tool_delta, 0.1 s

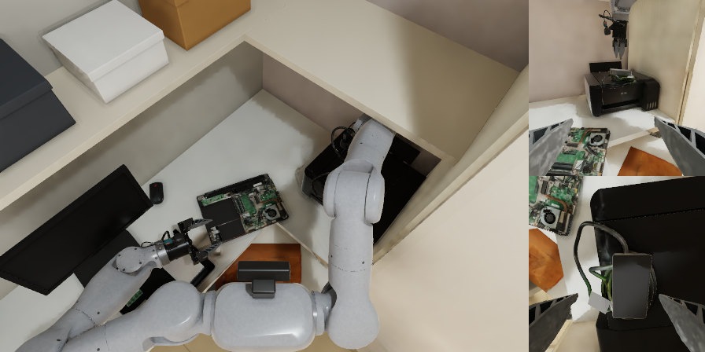R 306 953 579, -3 100 5, 76 -1 65, 82. L -148 984 364, 88 14 46, 47 1 -89, 82. Camera 1260, 1 86 51, 100 -1 0

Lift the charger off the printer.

R498499521501498500501 L464495497497472503501
